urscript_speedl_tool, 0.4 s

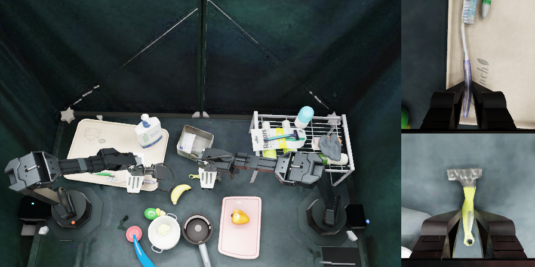R 40 1291 442, 0 100 0, -5 0 -100, 16. L -219 1286 423, 1 100 1, 4 -1 100, 10. Camera 1304, 1 90 44, 100 -1 0

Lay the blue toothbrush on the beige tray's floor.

speedl(in_tool([0.000, 0.001, 0.002, 0.00, 0.00, 0.00]), a=5) # right
rq_move(199) # right
speedl(in_tool([0.001, 0.000, 0.001, 0.00, 0.00, 0.00]), a=5) # left
rq_move(229) # left
